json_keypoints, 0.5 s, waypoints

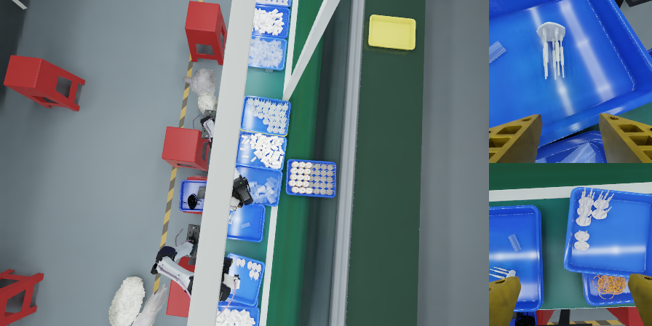R 277 -447 305, 49 -1 -87, -2 -100 0, 94. L 249 -117 89, -23 -62 -75, -94 34 1, 50. Camera 303 -4 1453, -1 11 -99, 99 12 0
{"right": {"points": [219.1, -446.3, 410.3, 278.5, -390.1, 305.6, 276.5, -504.2, 305.3]}, "left": {"points": [277.4, -43.1, 179.1, 216.6, -105.7, 89.6, 282.4, -129.2, 88.6]}}

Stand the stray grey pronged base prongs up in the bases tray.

{"right": {"points": [219.0, -446.2, 410.4, 278.4, -389.8, 305.7, 276.4, -504.2, 305.4]}, "left": {"points": [270.7, -102.2, 159.2, 211.1, -188.3, 91.0, 278.5, -206.0, 90.2]}}
